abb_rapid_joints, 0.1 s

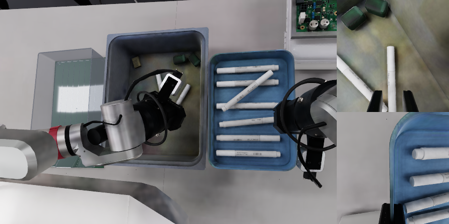R joints -10 -66 22 -119 117 -69 -57, 220 -271 154, -1 23 -97, -4 97 23, 2. L joints -36 28 -67 -96 -175 -61 -143, 259 27 51, 37 -19 -91, -48 -88 -1, 24. Camera 134 -186 856, 13 26 -96, 7 -96 -26
T_ROB_R: MoveAbsJ [-9.7,-65.9,21.7,-118.9,117.4,-68.6,-57.2], vmax, fine, tool0;
T_ROB_R: g_MoveTo 2.5;
T_ROB_L: MoveAbsJ [-36.5,28.1,-67.4,-96.4,-174.7,-61.4,-143.1], vmax, fine, tool0;
T_ROB_L: g_MoveTo 24.5;

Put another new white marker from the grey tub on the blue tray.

T_ROB_R: g_MoveTo 0.0;
T_ROB_L: MoveAbsJ [-34.4,24.6,-65.4,-88.9,-176.2,-56.7,-141.1], vmax, fine, tool0;
T_ROB_L: g_MoveTo 24.9;
